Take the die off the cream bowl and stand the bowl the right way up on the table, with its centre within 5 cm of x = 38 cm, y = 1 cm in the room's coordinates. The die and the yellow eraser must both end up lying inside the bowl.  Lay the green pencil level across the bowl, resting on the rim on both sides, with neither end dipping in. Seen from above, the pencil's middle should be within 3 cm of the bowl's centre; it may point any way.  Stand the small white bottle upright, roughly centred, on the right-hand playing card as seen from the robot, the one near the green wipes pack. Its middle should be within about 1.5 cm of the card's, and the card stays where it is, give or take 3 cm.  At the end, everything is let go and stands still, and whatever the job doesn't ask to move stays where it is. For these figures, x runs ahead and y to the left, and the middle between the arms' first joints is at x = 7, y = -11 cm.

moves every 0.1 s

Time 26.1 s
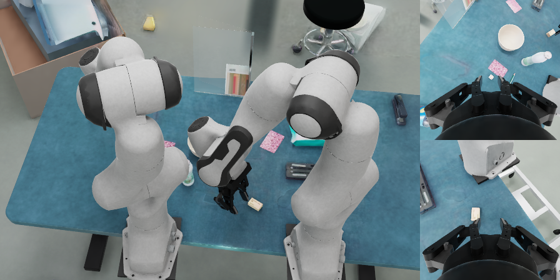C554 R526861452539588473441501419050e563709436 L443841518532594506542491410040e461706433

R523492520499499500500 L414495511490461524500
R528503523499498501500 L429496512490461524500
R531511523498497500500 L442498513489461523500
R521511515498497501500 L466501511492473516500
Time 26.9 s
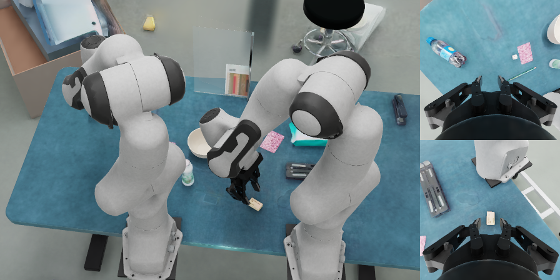C554 R536861460540588474442502418050e566708436 L419838520499600501581501441040e462706435

R497506500499498502500 L495506504
R498505500 L497506505
R499504500 L499504505
R499502500 L500502503
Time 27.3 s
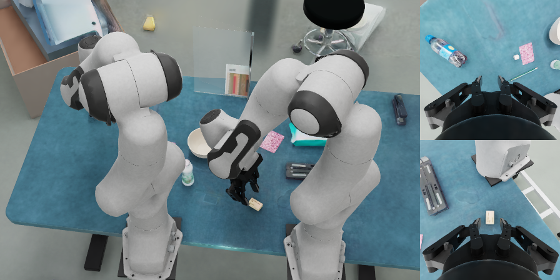C554 R535862459539588474444500417050e566709437 L418840521500600500582500442040e460706437

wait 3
L501498499
L501498499
L501498499
L501498499
L501498499
L501498499
L501499499
L501499498
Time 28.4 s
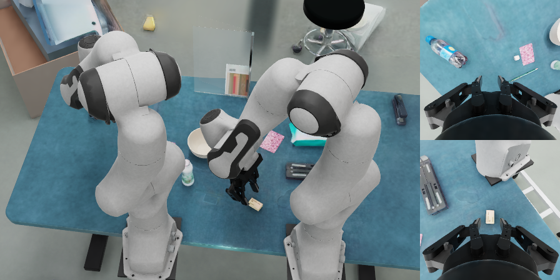C554 R535863460539588474444500417050e565709437 L418840522500600500582500442040e460706438

L501499498
L501500498
L501500498
L501501498
L501501498
R503505498 L501501498
R506511497500502500500 L501500498
R508516495
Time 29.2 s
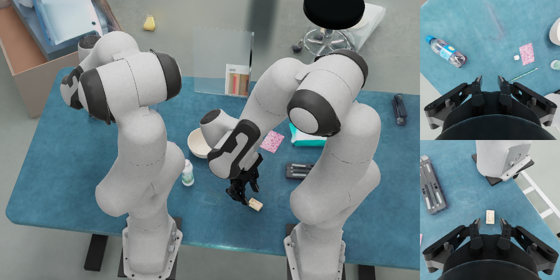C554 R535863460539588474444500417050e565709438 L418840522500600500582500442040e460706438

R510520493
R509518493
R507515494
R504510496
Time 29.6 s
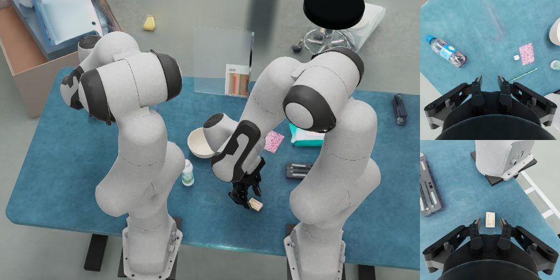C554 R537867458539588473444499417050e564710441 L418840521500600500582500442040e460706438

R502507498
R502506498501502500460
R503506499501502500460
R503506499501502500460
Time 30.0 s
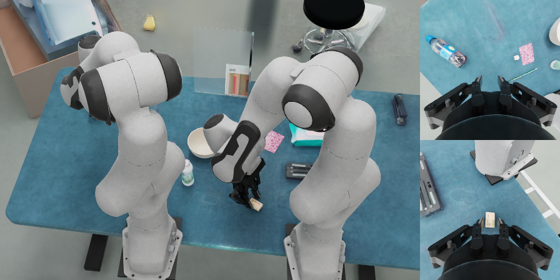C554 R537867458539588473444499417031e563710441 L418840521500600500582500443040e460706438

R503506498501502500464
R503505499501502500474
R503504498501502500477
R499490504501502500478
R495476509501502500478
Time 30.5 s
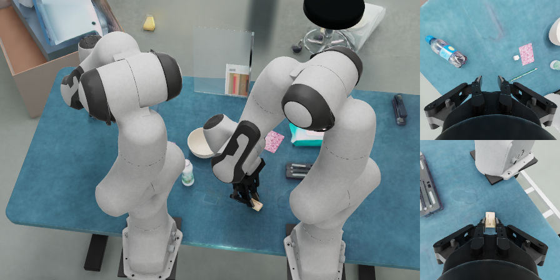C554 R537867458539588473444499417022e563710441 L418840521500600500582500442040e460706438

R480469531
R466464549
R455465563
R451468570
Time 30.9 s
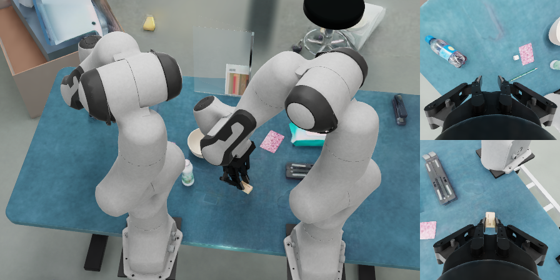C554 R527858472537590476443502418021e564710441 L418840521500600500582500442040e460706438

R451474572497500499490
R451479571495500498490
R450483570495500498490
R448484570495500498490
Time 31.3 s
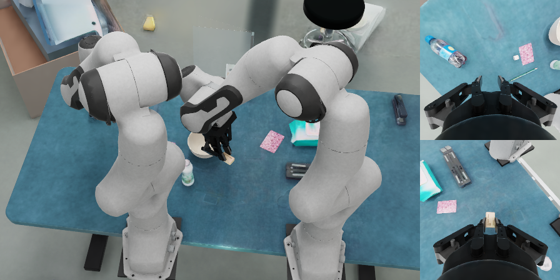C554 R513849493536590476442502419021e560714451 L418840521500600500582500442040e460706438

R448486569495499498490
R449487567495499498490
R463506547495499498490
R477523526495499498490
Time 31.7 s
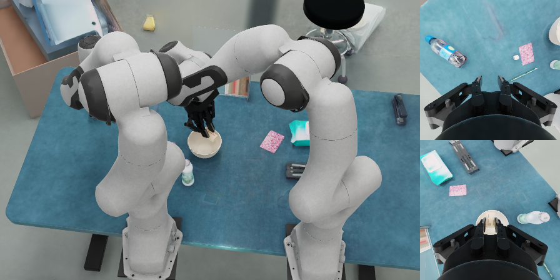C554 R500846511536590475441501419021e554722463 L418840521500600500582500442040e460706438

R488525509495498497490
R494517500496498497490
R494505499498498498490
R494497500
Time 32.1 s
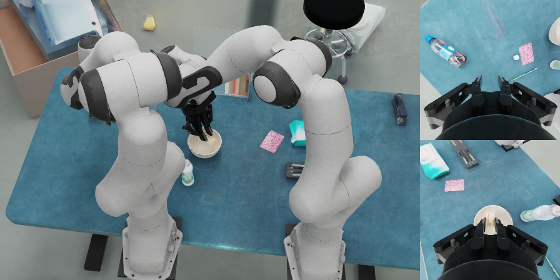C554 R499853512537589472441499419021e551727468 L418840521500600500582500442040e460706438

R495493500
R496493500
R498494499
R499496498
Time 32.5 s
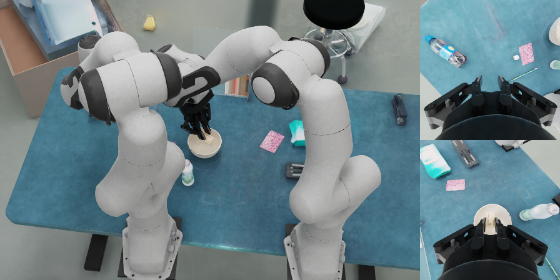C554 R498852513538589473442500419021e550727468 L418840521500600500582500442040e460706438

R500498498
hold
hold
hold
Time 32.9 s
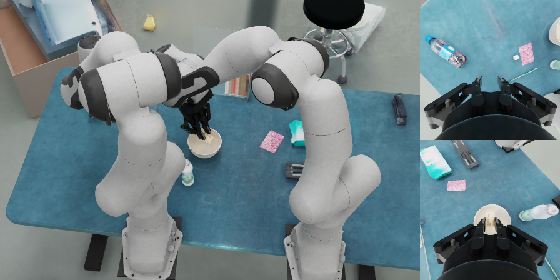C554 R498852513539588473442500418021e550727467 L418840521500600500582500442040e460706438

hold
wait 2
R501512497
R502525495
R501533496
